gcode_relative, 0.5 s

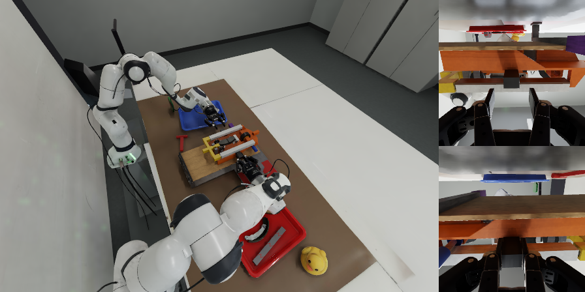R 590 -61 123, -6 100 1, -100 -6 1, 25. L 584 175 139, 3 -100 0, 100 3 1, 50. Camera 245 -528 951, 26 55 -79, 90 -43 0

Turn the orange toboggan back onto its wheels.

T1 G91 G1 X0.0 Y0.0 Z0.0 A0.0 B0.0 C0.0 S0.0
T2 G91 G1 X0.4 Y-25.1 Z-9.8 A0.0 B0.0 C0.0 S50.0
